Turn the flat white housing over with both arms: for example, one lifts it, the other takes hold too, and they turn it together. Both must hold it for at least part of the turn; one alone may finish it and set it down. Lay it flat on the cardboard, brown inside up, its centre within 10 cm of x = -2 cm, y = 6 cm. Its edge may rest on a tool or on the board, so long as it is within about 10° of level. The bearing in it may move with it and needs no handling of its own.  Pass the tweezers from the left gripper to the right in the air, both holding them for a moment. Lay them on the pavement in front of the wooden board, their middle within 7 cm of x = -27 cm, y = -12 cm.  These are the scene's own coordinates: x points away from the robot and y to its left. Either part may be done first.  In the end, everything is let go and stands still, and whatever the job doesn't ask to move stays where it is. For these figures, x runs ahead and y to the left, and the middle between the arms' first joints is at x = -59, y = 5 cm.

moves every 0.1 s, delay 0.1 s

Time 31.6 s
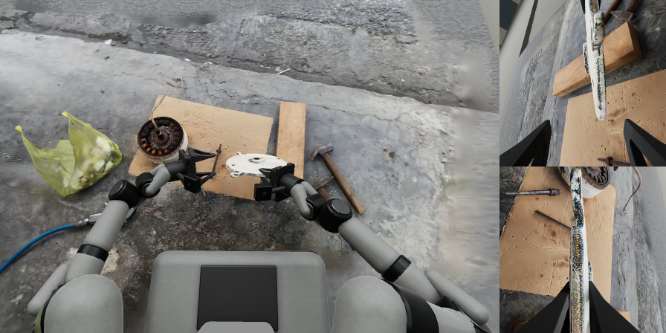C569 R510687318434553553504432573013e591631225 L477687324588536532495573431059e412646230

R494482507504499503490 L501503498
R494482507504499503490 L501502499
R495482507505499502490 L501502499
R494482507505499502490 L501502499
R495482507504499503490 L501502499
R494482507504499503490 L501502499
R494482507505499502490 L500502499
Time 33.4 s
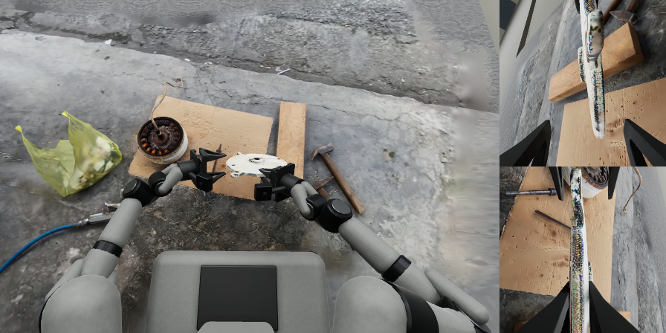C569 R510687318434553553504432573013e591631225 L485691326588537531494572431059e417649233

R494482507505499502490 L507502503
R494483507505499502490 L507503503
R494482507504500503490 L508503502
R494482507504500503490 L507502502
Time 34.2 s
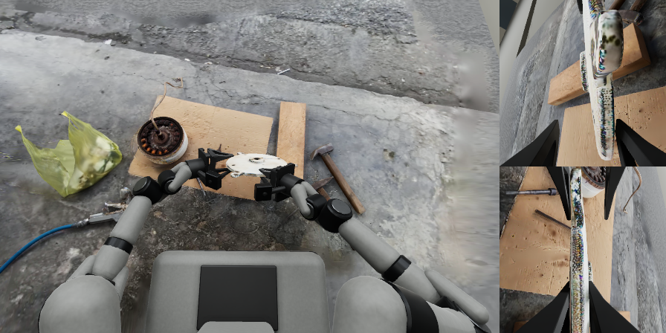C569 R510687318435553554504432573013e591631225 L490694328587537532495572431035e421651235

R493483505504499503490 L502498502500500499475
R492484504504498503490 L501495503501500499486
R492484504504498503490 L501495502501500499486
R492484503503498503490 L501496502501500500486
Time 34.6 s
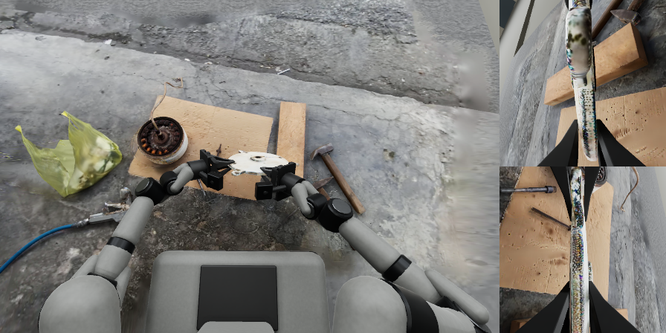C569 R511686319435553555505431572013e591631225 L491695328587537531495571430014e422651236

R491484503503498503490 L501496502
R491484503503498503490 L500496502
R491484503503498502490 L500496502
R491484503503498503490 L500496501
R491484503503498503490 L500496502
R491484503503498502490 L500496502
R491484503503498503490 L500496501
R491484503503498503490 L500496501
R492484503503498502490 L500496502
R491484503503498503490 L500496501
R491484503503498503490 L500496502
R491484503503498502490 L500496502
R491484503503498503490 L500496502
R491484503503498503490 L500496501
R491484503503498502490 L500496501
R492484503504498502490 L500496501
R491484503503498503490 L500496502
R491484503503498503490 L500496501
R491484503504498502490 L500497501
R491484503503498502490 L501496501
R491484503503498503490 L501496501
R492484502502499504490 L501495499499501501490
R493484500500499505490 L501494497498501502490
R495485495497501508490 L501492492494503505490
R497486491494502510490 L501492488491504507490
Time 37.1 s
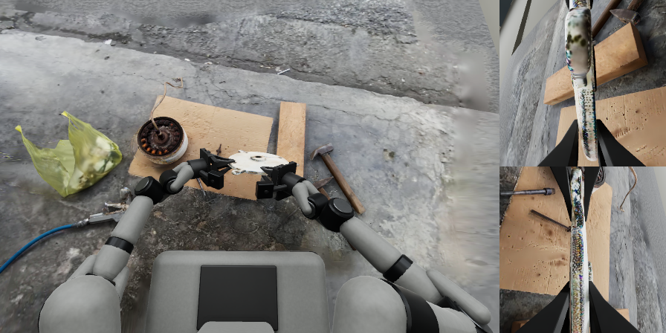C569 R511686319434552554508433574013e592630225 L491694328586540530493569428014e420650235

R499486488491503511490 L502490486489504510490
R501485488490503512490 L502487486489504511490
R502486488490504512490 L502485486489505511490
R502488487490504512490 L502486486488506511490
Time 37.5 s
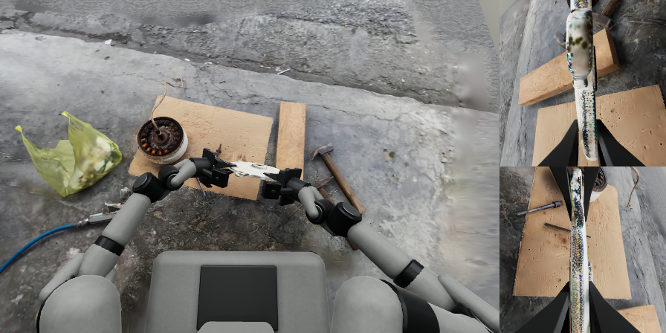C569 R513684313430551550521448583013e595627223 L492691322581556518480555419014e414646235

R504490487489504512490 L503486488488506511490
R505490488490504512490 L504484489489506511490
R505490489490504511490e508477502 L504484490489505511490
R505491488489504511490e508476503 L505485489488506511490
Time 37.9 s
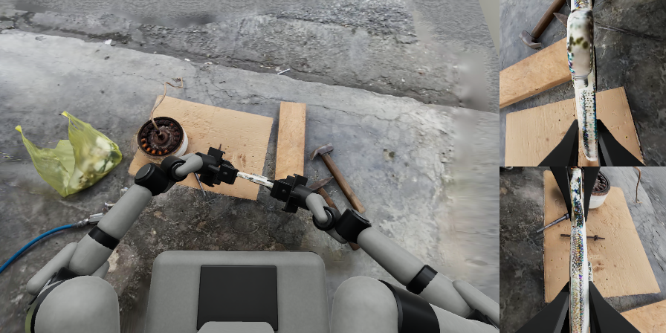C569 R515683307425548546534468588013e598621221 L494688316571571501467535413014e411640239

R508491489489504510490 L506486490488506510490
R508491489489504510490 L508487490488506510490
R508492488489505511490 L508488488488506510490
R508494487488505511490 L507489489487506510490
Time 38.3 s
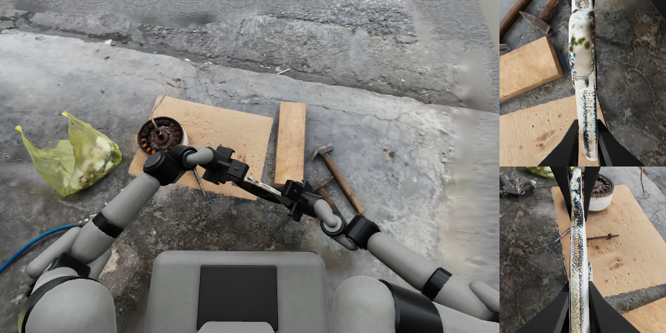C569 R518681301421544543544490589013e601613221 L496685311559579483457513411014e413636246

R508496488488504510490 L507490490488505509490
R507496491490504508490 L507491492490504508490e506480523
R505496493493503507490 L506492493492504506490e504477521
R503496497497502504490 L502492499496503503490
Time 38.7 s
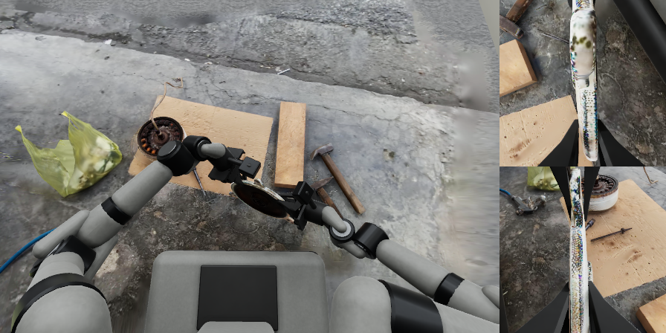C569 R520681296418540541549510587013e602608221 L499683307547582467451493413014e416631253

R503496499497501503490 L502494498496502503490
R503496497496502504490 L503495494494503503490
R504496496495502505490 L503493495494503504490e504480515
R504496496495502505490 L503494495494503504490e504476516
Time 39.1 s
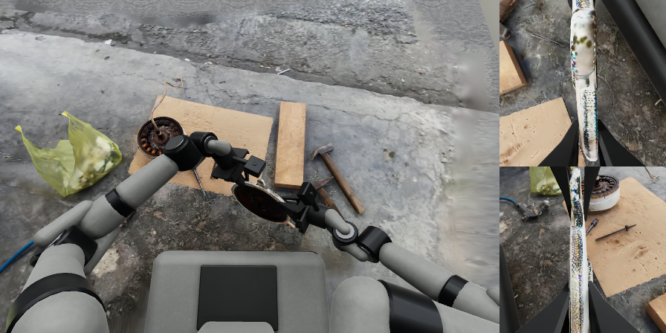C569 R521680294417539541550517585013e602606221 L500682305542582461450486415014e418627257

R503496497496502504490 L502491498496502503490
R503496498497502503490 L503494497496502503490
R502497499498501502490 L501496496496502502490
R501497501 L501495499e501490505
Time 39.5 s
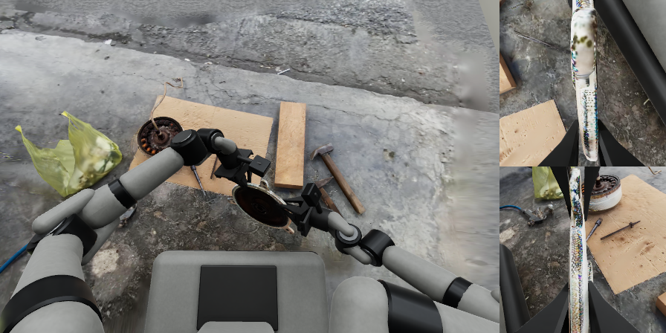C569 R522680292417537541551524582013e602604221 L501681304538582456449479417014e420622261

R500497502 L500496498e499491503
R501497502 L500495501
R500497502 L499497499
R500497502 L499497500
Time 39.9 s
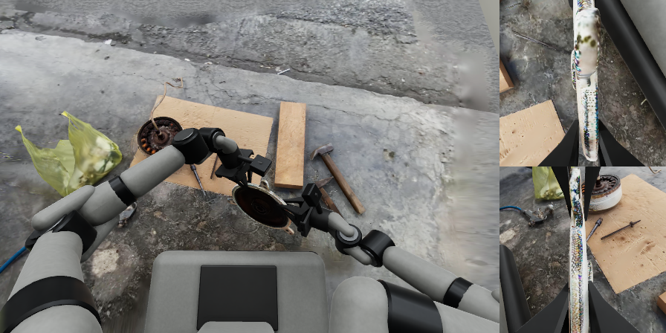C569 R522680292416537541551525582013e603604221 L501681304537581455449477417014e420620263

R500497502 L500497499
R500497502 L500497499
R500497502 L499497499
R501497502 L500497500500500499540
R501498502 L501498500500500499540
R500497502 L501499500499500500540
R493492502502500503490 L501500500499500500540e501487505
R492490502502499503490 L499495503500500501535e500481507
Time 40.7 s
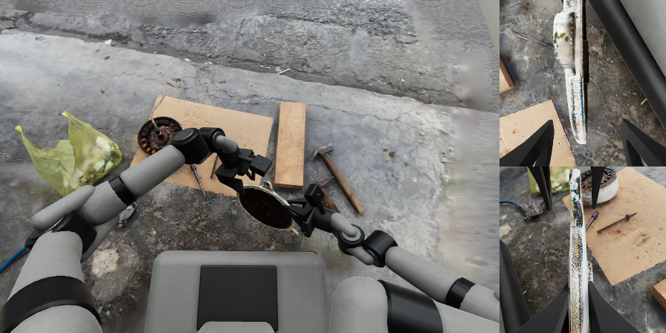C569 R525682292418540541553525581013e603603221 L501681304537582455449478417061e420619263

R492490502502499503490 L496489505501501502521
R492490502502500503490 L490480511503501503507
R491490503502500504490 L484474512503502505500
R491490503502500504490 L487480508501502504500e497473505
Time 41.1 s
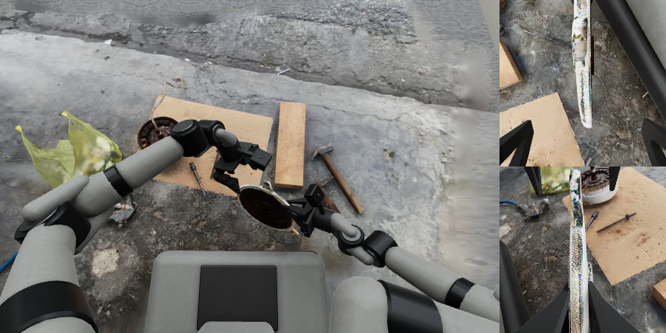C569 R525682292418540541553525581013e603603221 L500676308534584458449479417088e420612265

R491491506500502505490 L481484503502503503500e493471501
R491492510498505506490 L471486501503504504500
R491493509498505505490 L471487502502502503500
R490493511498506506490 L472490496502504501500
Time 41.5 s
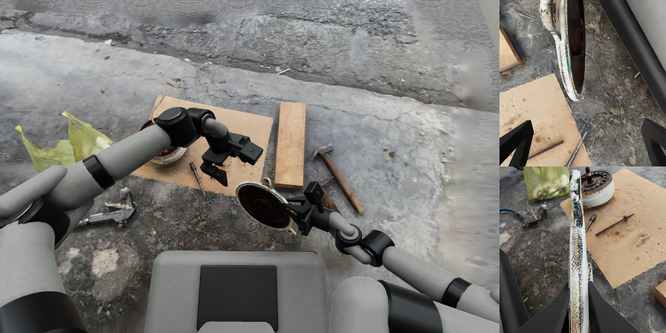C569 R524682294419538544556529578013e602605220 L491669311528588461447480417089e416602265

R489493514497508507490 L469494489501506500500e482479486
R488493517497509508490e495510505 L461496489501505501500e480475483
R490492511499505506490e496504506 L473497495
R491488515500505505490 L474496495501502500500
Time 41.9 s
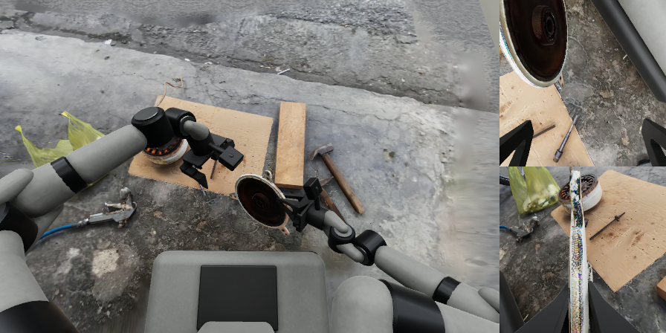C569 R522685297422538550562538568013e601609221 L479667308523589462442482421089e410595260

R490486521499508507490 L473496489502506498500
R488489520497509508490 L463497488502505499500
R489491512499506506490 L472499492e490484487
R490492513499506506490 L475499491501503500500e492484488
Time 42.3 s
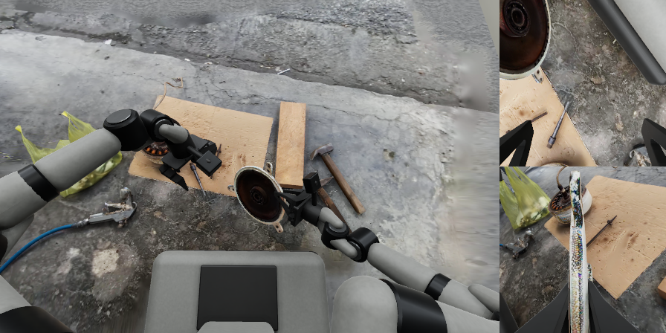C569 R521684302426536557567545558013e600612222 L468666305522591464437484424089e404591254

R489492516497509507490 L472496490502506499500
R487492517496510508490 L462495491502504500500
R486492520495511510490 L466497491502503500500
R485493523494513511490 L472497491502504500500
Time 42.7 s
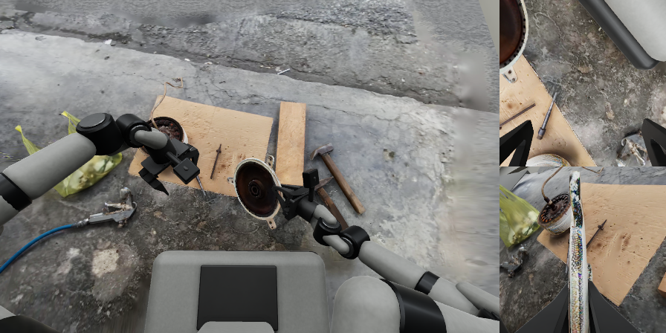C569 R520686307433537564572554544013e598617222 L456665302520591465432487428089e401586249

R486493526494515510490 L483499495501503500500
R485490526494515511490 L492500497
R484490526494514512490 L498501498
R484490526494514511490 Le503494501
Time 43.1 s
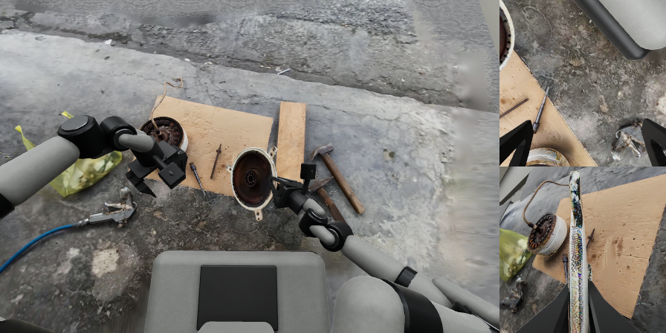C569 R518688315444539573572566520013e594627224 L451664301519592465430488429089e399583246

R485490526495514511490 Le503493502
R485489527495515511490
R485487529496516511490e480516517 L503497501
R485487529495515511490e480512521 L503498500
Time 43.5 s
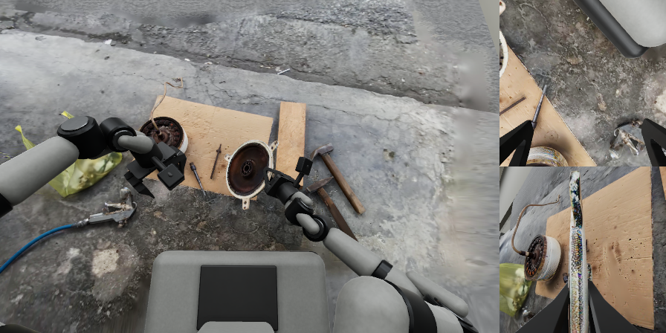C569 R515691323457544579566575494013e587635227 L450665300517592466430487430089e399582246

R485485530496514511490 L502499500
R485483532497515511490 L502499500
R485482532497514509490e485476548 L502499500
R486480535497514509490e481480543 L502499500
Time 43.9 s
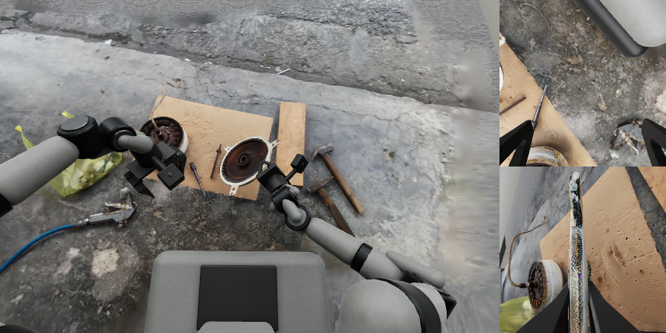C569 R512695329470552580552579467013e581636238 L450665300517592466430487430089e400582246

R486483539500514510490 L502499500
R483488539502514512490 L502499500e503495502
R482502533502512513490 Le503494502
R482513528502510513490e469519509
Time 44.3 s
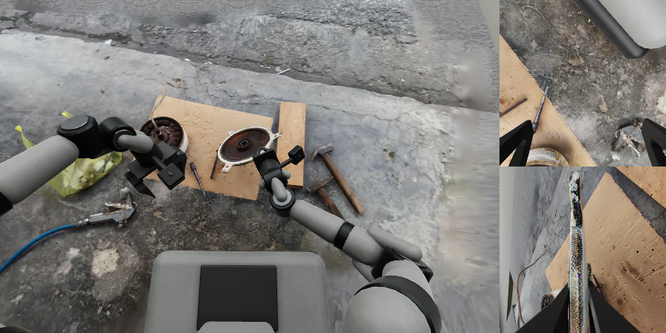C569 R512696342483555582533581452013e572635248 L450665300518592465430487430089e400581246

R485509522503507510490e475514507
R486506524505507510490
R486506530507508511490
R486502524506505508490
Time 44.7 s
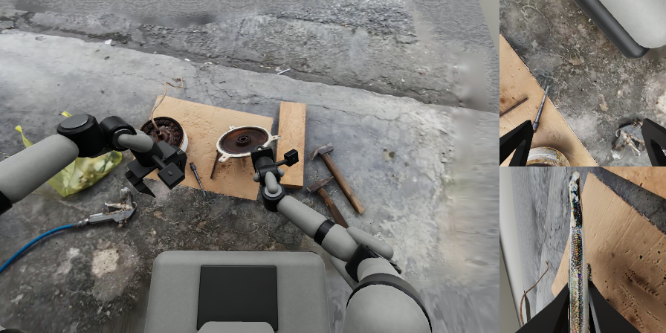C569 R511707349489554583516584448013e562642250 L450664300518592466430488430089e400580246

R483502514505502506490
R482504514505500506490e477514498
R486503513505500504514e479513497
R488505507504499502500
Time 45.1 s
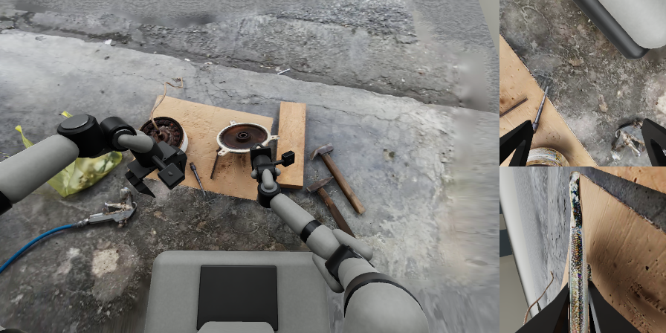C569 R510713353491552585508585449014e554647250 L450664300518592465430488430089e400580246

R487508503503498502508
R491509502503498501500 Le503495501
R491506504503498501504 Le503494502
R489506504503498502500
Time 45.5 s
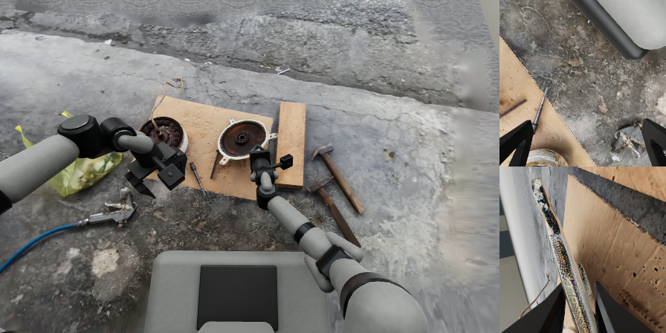C569 R510720353491552585507586449025e549649250 L450665300519592465430487430089e401580247

R489506503503498502508e486506498 L501498502
R489506503503498502505e486506497
R488506502502498502509
R487504502503498502506
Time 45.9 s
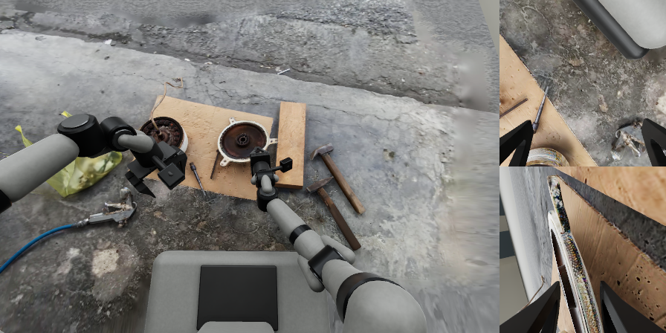C569 R510726352491551585507586449035e545651249 L450664300518592465430488430089e401579247

R490501504503498501500
R491502502502498501507
R492500503502498501506
R492500503
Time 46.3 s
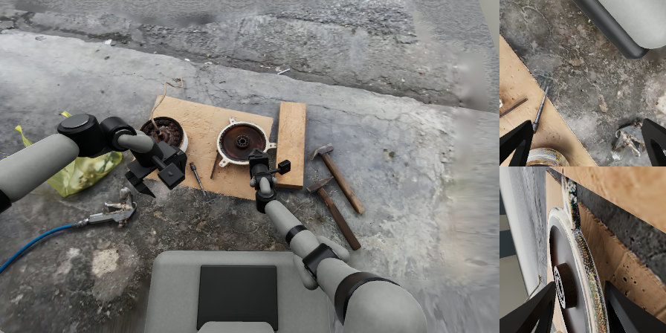C569 R509729352490550586506586450043e542651250 L450664300518592465430488430089e401579247

R493501502
R493501502
R493501502
R493500501
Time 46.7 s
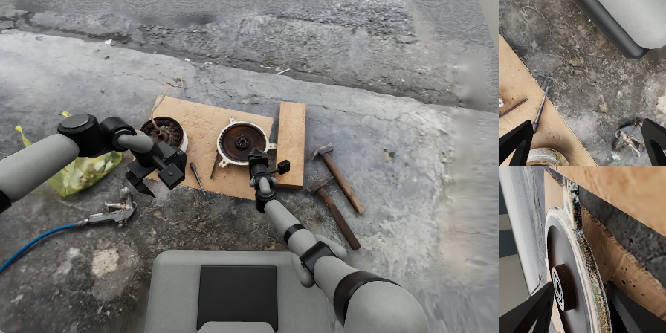C569 R508730353490549586506587451045e541650251 L450664300519592465430488430089e401579247

R494499500 Le503496501
R494499500 Le503496501
R495499499 L500498502
R494499500 L501497503
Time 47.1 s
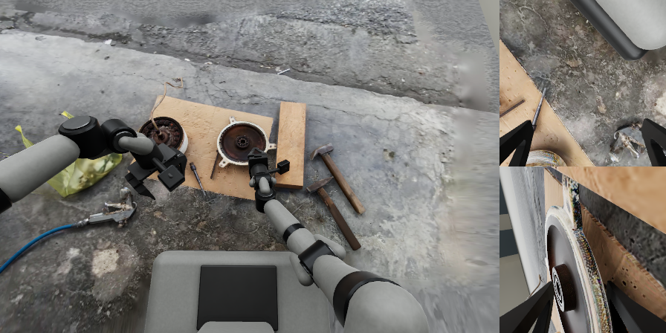C569 R508730353490549586506587451045e540650252 L450665299518592465430487430089e402578247

R495500499 L501497503
R495499499 L501497503
R495499500 L501498503
R495499499 L500498502
R495499499 L500498502
R495500499 L500498503
R495500499 L500498503
R494500499 L500498502
R495499499 L501498502
R495499500 L501498502
R495500499 L501498502
R495499499 L501498502
R495499500 L501498502
R495500499 L501498502
R495500499 L501498502
R494499500 L501498501
R495499500 L500499501
R495499500
R495499500
R495499500
R495499497
R495498494
R497498487
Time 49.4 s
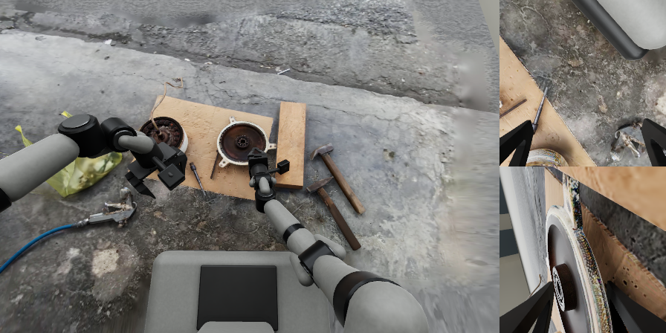C569 R508730353489548587506588452045e541650251 L450665300518592465430487430089e402578247

R500500481
R503500476
R505496475
R504484477
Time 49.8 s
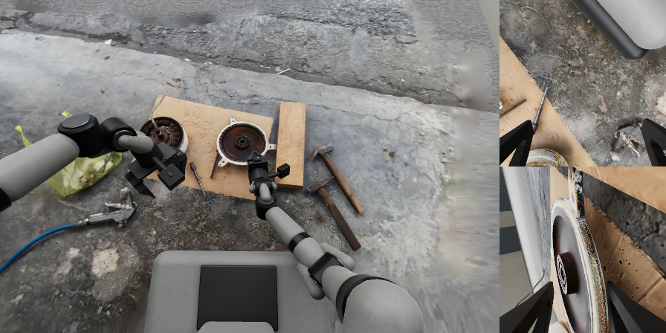C569 R508727347488547587506588453045e547653245 L450665300518592465430487430089e402578247

R504475479
R504470482
R506470485
R504480487
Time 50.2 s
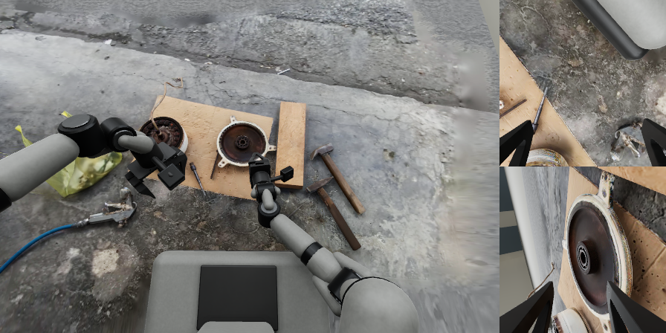C569 R509714341488547588506588454045e557654238 L450665300518592465430487430089e402578247

R502490489
R501499492
R500502494
R499503495
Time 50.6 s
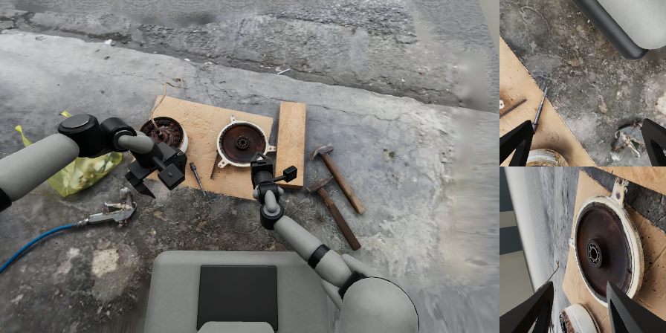C569 R510709339488547587506588453045e561652236 L450665300518592465430487430089e402578247

R498503496
R498504496
R498504496
R498503496
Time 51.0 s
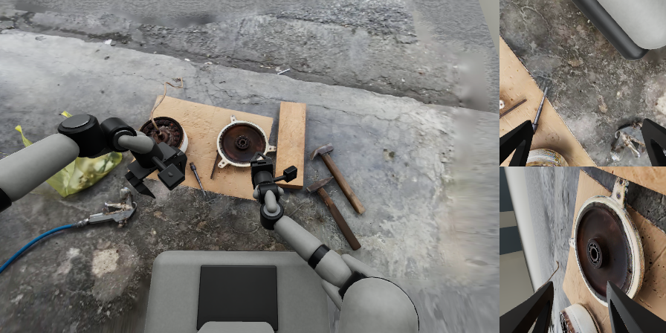C569 R510709339488547587506588453045e561652236 L450665300518592465430487430089e402578247

R498503496
R498504496
R498504496
R499503496
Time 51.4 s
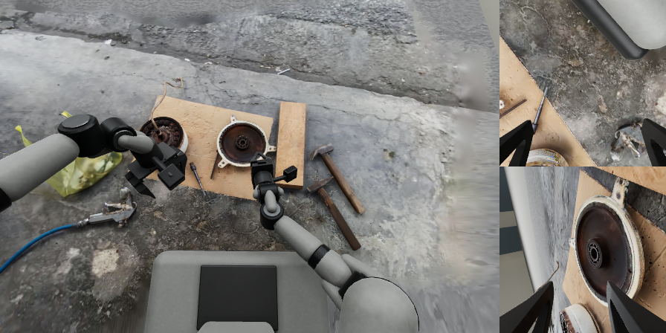C569 R510709339488547587506588453045e561652236 L450665300518592465430487430089e402578247

R498503496
R498503496
R498504496
R498504496
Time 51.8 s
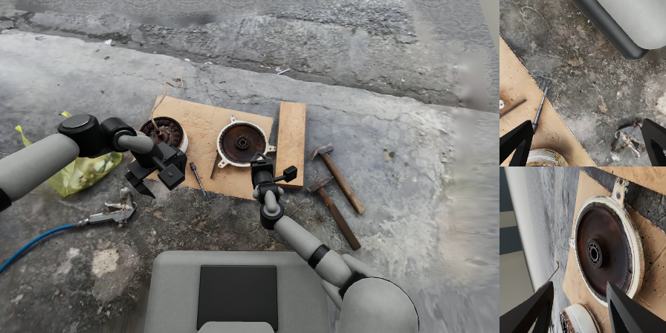C569 R510709339488547587506588453045e561652236 L450665300518592465430487430089e402578247

R498503496
R498503496
R498503496
R498504496
R498504496
R499503496
R499503496
R499503497
R499503497
R499502497
R499502497
R499503497
R499503497
R499502497
R499502497
R499503497
R499503497
R499503497
R499502497
R499502497
done
